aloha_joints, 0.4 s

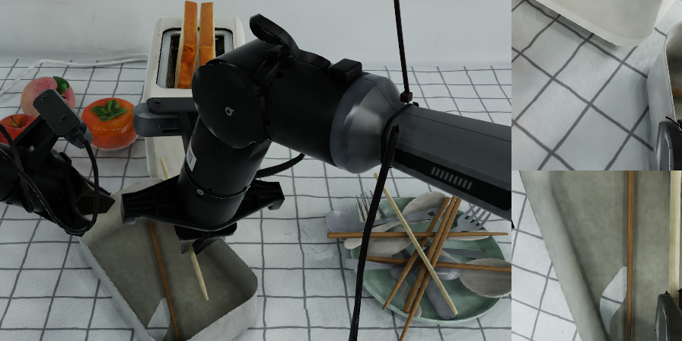R joints 45 125 -110 2 59 30, 356 83 107, 19 26 -95, 31 -93 -19, 3. L joints 4 115 -69 -65 39 104, 452 200 56, 41 -53 -74, -79 -61 1, 2. Camera 12 30 520, 73 -2 -68, -1 -100 2
[0.062, 2.009, -1.206, -1.129, 0.684, 1.819, 0.02, 0.790, 2.181, -1.923, 0.036, 1.033, 0.524, 0.03]

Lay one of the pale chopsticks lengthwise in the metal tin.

[0.062, 2.009, -1.206, -1.129, 0.684, 1.819, 0.00, 0.821, 2.298, -1.981, 0.064, 1.007, 0.556, 0.00]
